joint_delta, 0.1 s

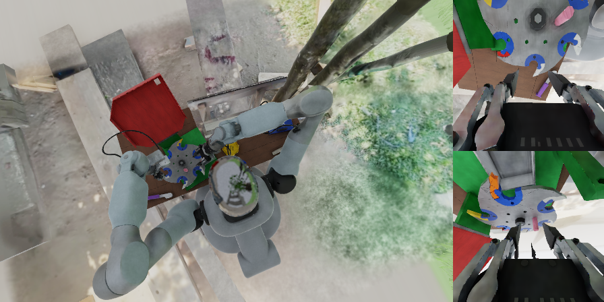R joints -104 -59 89 130 -70 23 12, 236 123 594, -8 65 -75, -100 -5 7, 44. L joints 48 67 -20 -130 -72 16 58, 254 299 605, 0 0 -100, -98 -18 0, 59. Camera 51 23 1626, 17 -7 -98, -37 -93 0

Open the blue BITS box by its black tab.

R511526480512507519497505 L500500500500500500500501
